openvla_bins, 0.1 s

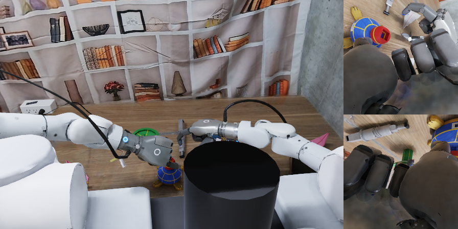R 55 132 1043, -44 75 50, 57 66 -49, 48, tips -36 -144 229, -33 -201 230, -7 -148 128, 12 -151 122, 32 -151 116. L -21 163 962, 18 21 96, 98 -2 -18, 53, tips -47 138 233, -47 201 233, -12 147 136, 10 149 133, 29 151 125. Camera 813, 0 -81 -59

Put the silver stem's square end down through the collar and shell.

127 127 132 140 129 119 124 128 128 128 128 128 128 128 128 128 128 128 128 128 128 128 128 128 128 128 128 128 148 128 128 128 128 128 128 128 128 128 128 128 128 128 128 128
